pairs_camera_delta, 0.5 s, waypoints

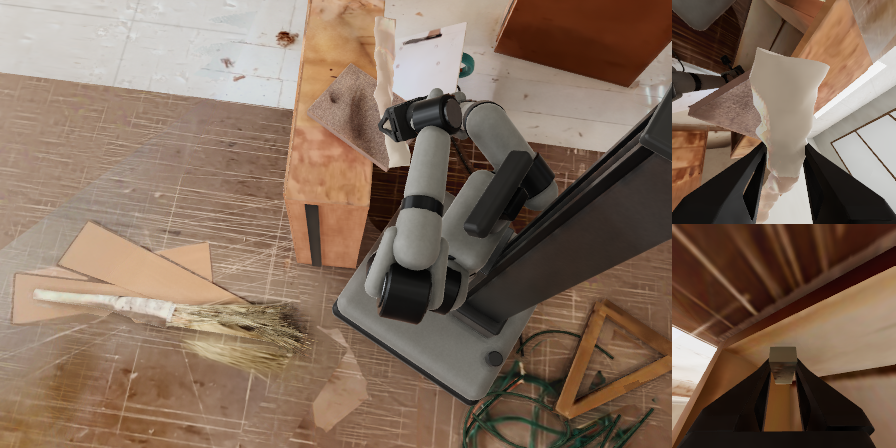R 62 -275 1870, -31 5 95, -61 75 -24, 28. L 110 -201 1139, -50 -2 87, -81 36 -46, 40. Camera 1743, 0 -30 -95

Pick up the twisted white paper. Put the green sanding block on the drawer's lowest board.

R: position x=-3 y=-3 z=-2 rotation rx=+0.5 ry=-0.6 rz=+0.0 grip=-28 | L: position x=+3 y=-1 z=+0 rotation rx=+0.2 ry=+0.4 rz=-0.2 grip=-40
